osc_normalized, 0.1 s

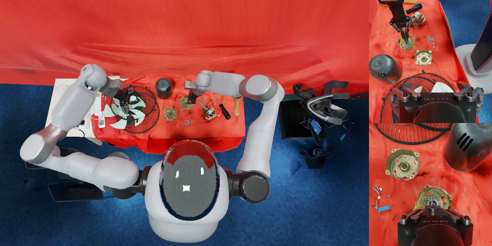R 497 14 24, -2 29 -96, 100 4 0, 6. L 389 271 208, -4 -47 -88, -100 9 0, 100. Camera -33 10 1287, 30 1 -95, 5 -100 0

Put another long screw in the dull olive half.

[0.000, 0.003, 0.000, -0.005, 0.000, -0.009, 0.62, 0.000, 0.000, 0.000, 0.000, 0.000, 0.000, -0.95]
